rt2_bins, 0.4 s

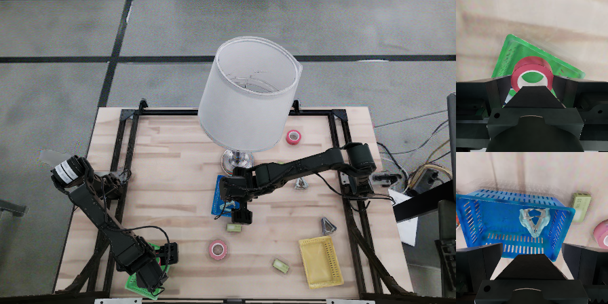R -51 -1 96, 1 37 -93, -100 2 0, 73. L -242 270 59, -3 0 -100, 15 -99 0, 58. Camera -311 9 1052, 42 1 -91, 1 -100 -1

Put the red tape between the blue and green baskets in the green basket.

0 128 128 128 128 128 128 19 128 128 119 128 129 128 26
